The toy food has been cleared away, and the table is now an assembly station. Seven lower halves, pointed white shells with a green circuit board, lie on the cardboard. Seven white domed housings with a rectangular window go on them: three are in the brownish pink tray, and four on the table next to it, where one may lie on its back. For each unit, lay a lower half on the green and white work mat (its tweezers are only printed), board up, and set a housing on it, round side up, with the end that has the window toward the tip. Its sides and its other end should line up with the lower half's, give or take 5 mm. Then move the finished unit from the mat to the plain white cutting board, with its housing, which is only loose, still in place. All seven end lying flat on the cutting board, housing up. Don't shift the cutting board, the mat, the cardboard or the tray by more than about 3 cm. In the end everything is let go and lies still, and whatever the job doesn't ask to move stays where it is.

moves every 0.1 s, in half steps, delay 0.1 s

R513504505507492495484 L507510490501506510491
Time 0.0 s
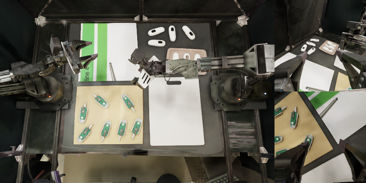C577 R495708313441580512546521586065 L454681336591503542542475413065

R527508510514482492484 L513522480503512520491
R558514523527460483491 L533542456508526543495
R585514537540446476500 L549558435514540562500
R603516545543436471500 L557568420519552574500
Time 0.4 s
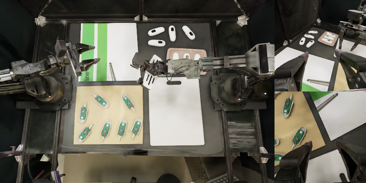C577 R502712315446583512529506595050 L457688331592519534537485408057

R611520547544430469500 L558574413522558578500
R614524546539428466500 L561576413522560578500
R614526546537430465500 L560574414521562575500
R615528544531430464500 L558574413523566574500
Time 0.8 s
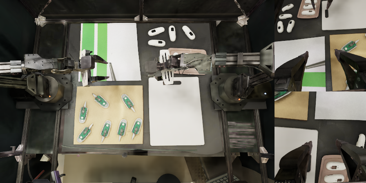C577 R522716323458590513480477595050 L467704317579561509503510401057

R615530544526430464500 L558574413524568572500
R617532545521432466500 L558572413524568570500
R618532543516432466500 L558570413524570570500
R616532542511436467500 L558566418523568567500
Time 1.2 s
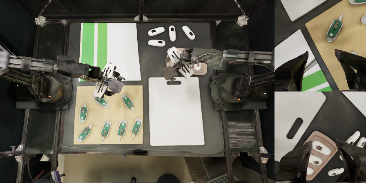C577 R543721331472595512433472569050 L476719302542590494455515412057

R615534540506438467500 L556562419520566563500
R617534541501442469500 L542542439515548547500
R618534539496444470500 L531524455511532531500
R616536538489450474500 L522502476504516514500
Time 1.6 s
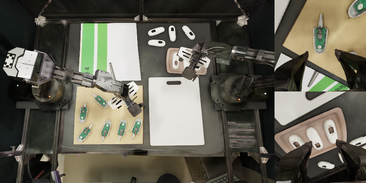C577 R563726339487599508406485531050 L483732291504600497424501435057

R611534535486454476500 L514488487501508503500
R585528523486470483500 L510482494
R560522515490482490500 L510480494
R530516503492492493500 L508480493
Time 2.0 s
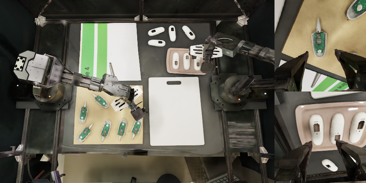C577 R579730346497600501400497504050 L484734289498600498421497439057

R515510497495498497500 L508480493498500495500
R508508493495502497500 L507482492
R506506494 L505484496
R506506497 L504486497
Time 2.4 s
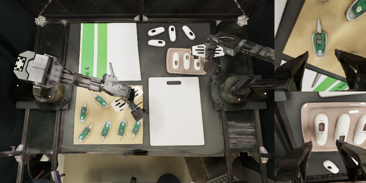C577 R582731347498600499400498501050 L485733289498600498420498440057

R505506496 L503490499
R504504497 L501496498
R504504497
hold
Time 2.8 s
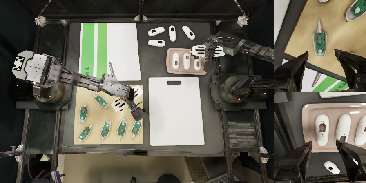C577 R582732346499600498400499502050 L485731289500600498420498440057

hold
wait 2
L501524503500502500500
L503548504501504498500
L498562504
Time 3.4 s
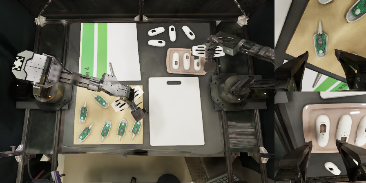C577 R582732346499600498400499502050 L486732288502600497420500440057

L491570504
L488560505502502505500
L488550505501502507500
L489536503501502507500
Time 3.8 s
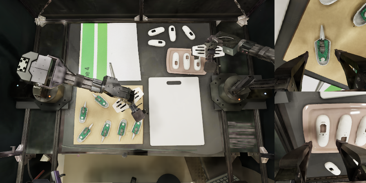C577 R582732346499600498400499502050 L487740288503600497419501441057

L488526505502500505500
L490522506
L488520505502500505500
L487518507502500505500
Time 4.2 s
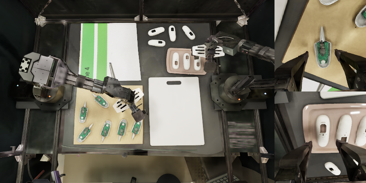C577 R582732346499600498400499502050 L487741288503600497419501441057

L488518505502500505500
L490514506
L495510504
L496504503
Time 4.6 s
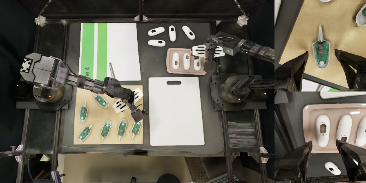C577 R582732346499600498400499502050 L486743288501600498419500441057

hold
hold
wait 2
L500500500500500500474
L500500500500500500474
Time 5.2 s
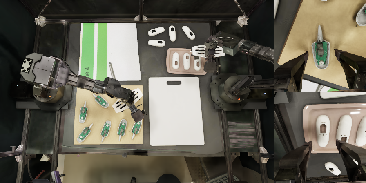C577 R582732346499600498400499502050 L486744288501600498419499441052

L500500500500500500486
hold
hold
hold
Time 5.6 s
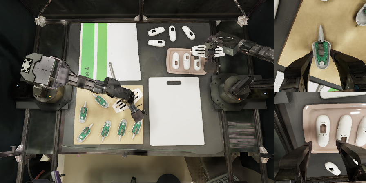C577 R582732346499600498400499502050 L486744288501600498419499441036

R498524499 L500458500500500500506
R497550496 L500416500
R497542496 L508416515499506497500
R497520496 L513438530498510495500
R499504497 L515466569498522495500
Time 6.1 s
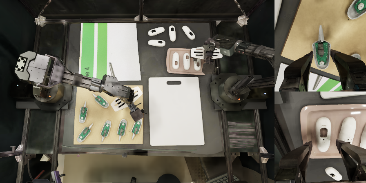C577 R582738346499600498400499503050 L484735290498600499418498443036

R500502496 L515476602498530495500
L516480625498534495500
L514482633498538495500
R496516498 L514482633498540495500
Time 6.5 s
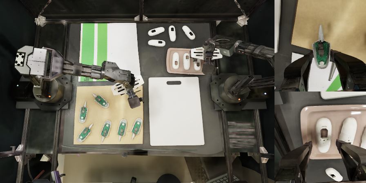C577 R583738346499600497400499503050 L485734308498600498408497462036

R498532499 L517484632498540495500
R498534499 L515504628500536496500
R500528500 L514524626499536497500
R500516500 L512538595499528497500
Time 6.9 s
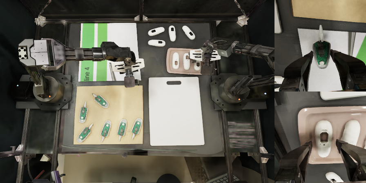C577 R582743346499600497400499503050 L487734332499600498401499487036

R500508500 L509544567499518497500
L510538533501510498500
L512528511
L510518503
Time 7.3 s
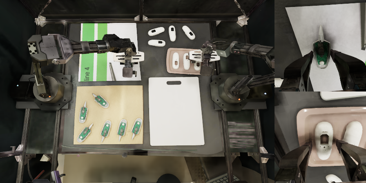C577 R582744346499600497400499503050 L487741343499600498400499497036

L508512502
L505506498
L505502498
hold
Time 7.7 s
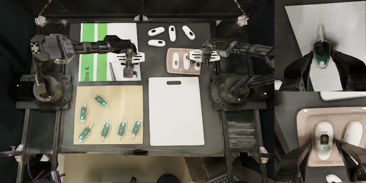C577 R582744346499600497400499503050 L488744343500600499400500498036

hold
L503498499
hold
L503498499
L503498499
L503498499
R500500500500502500481
R500500500500502500481
R500500500500500500489
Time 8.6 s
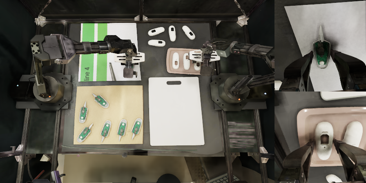C577 R582744346499600497400499503039 L488744343500600499400500498036

R500500500500500500495
R500500500500500500495
R500500500500500500495
R500456500500500500505 L500500500500500500521
R500412500 L500500500500500500521
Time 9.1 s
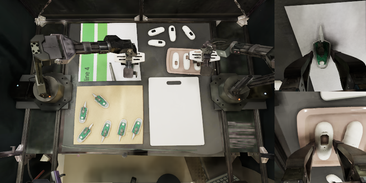C577 R583744345500600497400500503036 L488744343500600499400500498040

R478416502 L501458498500500500513
R461444504 L500416500
R418472504 L503420481
R388484501 L507442463500504496500
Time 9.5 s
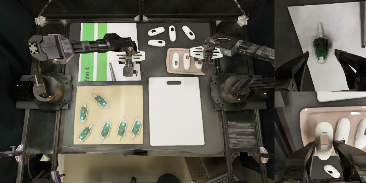C577 R579733345500600497400500504036 L488738343498600498400498498056

R364490499501494503500 L510470419500510496500
R357490500501494503500 L512482386501512498500
R352488500 L511490358501516498500
R352488497 L510494348500518500500
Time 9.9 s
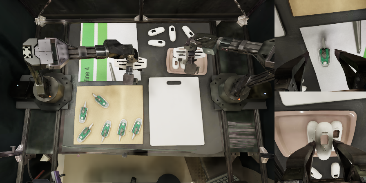C577 R558733344501600496400501502036 L490733328499600498400499504056

R351486499503496504500 L508494352501518498500
R352484500502496505500 L507494353500516500500
R351484499502496505500 L507494353500516500500
R352482497502496505500 L509496353500516500500
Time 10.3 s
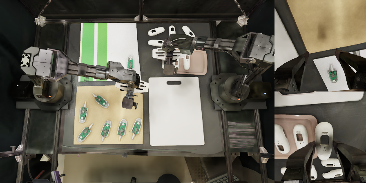C577 R533733343501600496400501501036 L493732302499600499401499516056

R353480498502496505500 L510500351500516500500
R358478498502496505500 L512502352500516500500
R389476499502498505500 L511502354500516500500
R420476500502500505500 L512502361500516500500
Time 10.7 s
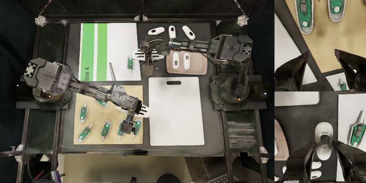C577 R510734342502600496400502498036 L495732275499600499404499527056

R452472501502500508500 L510502394500512500500
R473472504502500508500 L506502426500506500500
R484474505502500508500 L505500466
R485474503502500505500 L506498489
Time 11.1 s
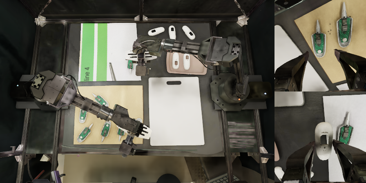C577 R504734342502600496400502498036 L496733257499600499406499534056

R486474504502500505500
R487474502502500505500
R490478501502500505500
R493482501
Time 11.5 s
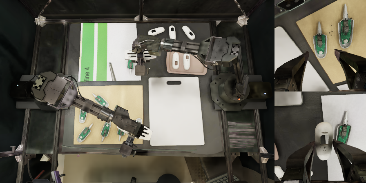C577 R503733342501600496400501498036 L496733256499600499406499534056

R496484500
R496488500
R498492499
R499496502
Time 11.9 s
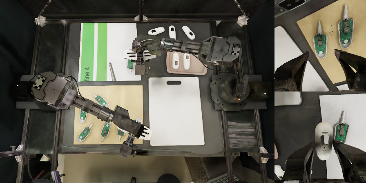C577 R502732342500600496400500498036 L496732256499600499406499533056

hold
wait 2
R490502501
R478504504
R452516504
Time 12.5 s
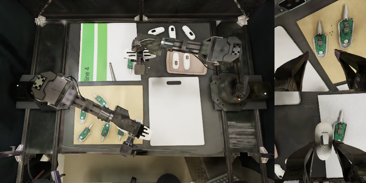C577 R501730342498600497400498498036 L496732256499600499406499533056

R435532503
R443544501
R457550499
R477540501
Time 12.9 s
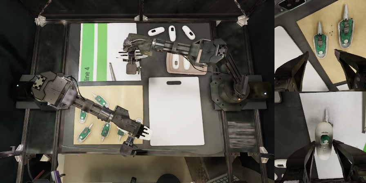C577 R491733343498600497400498498036 L496732256499600499406499533056

R489526499
R498518499
R502514501
R501526498
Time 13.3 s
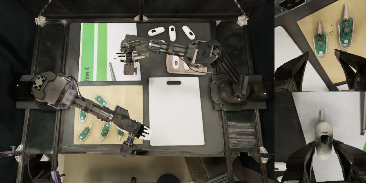C577 R489735343498600497400498498036 L496732256499600499406499533056

R501538498
R502536496
R505532496
R508528498
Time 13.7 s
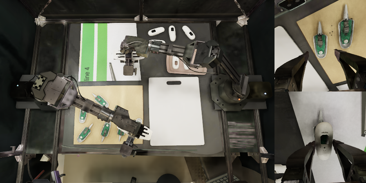C577 R488738344498600497400498498036 L496732256499600499406499533056

R508524498
R509520496
R510518499
R508516498
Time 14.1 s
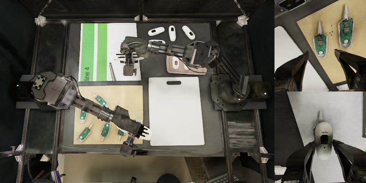C577 R488739344498600497400498498036 L496732256499600499406499533056

R508516498
R508516498
R505510498
R503504499
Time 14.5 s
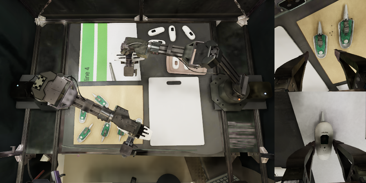C577 R489741343499600497400499498036 L496732256499600499406499533056

hold
hold
hold
R498500499501500503520 L501518503
R498502499501500503520 L504538505500502500500
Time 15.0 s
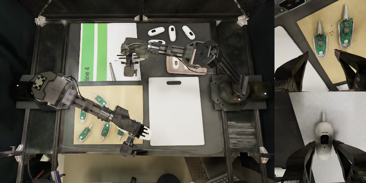C577 R489742343500600497400499498039 L497733256499600499406499533056

R499502502500500500507 L499554506
L496558507
R499502502 L494548506
R497508501 L494540506
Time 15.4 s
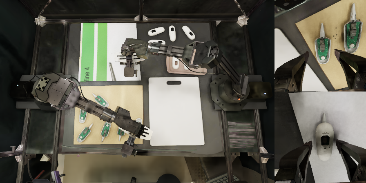C577 R490742343500600496400500498051 L498740256500600498406500533056

R497508501 L494524506
R500510500 L494514506
R502508501 L494508506
R500504500 L495508504
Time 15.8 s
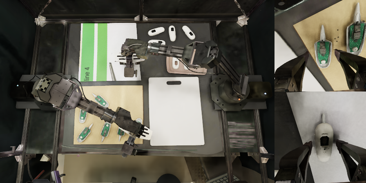C577 R489743343499600497400499498051 L497743256500600498406500533056

L497506505
L496504503
hold
hold
